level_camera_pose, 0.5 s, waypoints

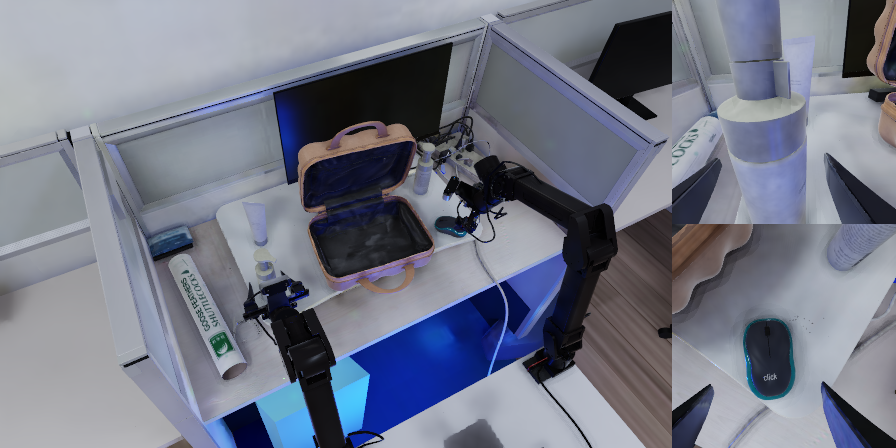R 359 1017 860, -33 90 28, 49 -9 87, 86. L -181 1021 645, -42 -1 91, 91 0 42, 83. Camera 1092, 0 77 63, 100 0 0
R590754465467590528549491587086 L455755411458499591591500542083

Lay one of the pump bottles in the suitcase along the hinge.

L455755412459500591591500541020
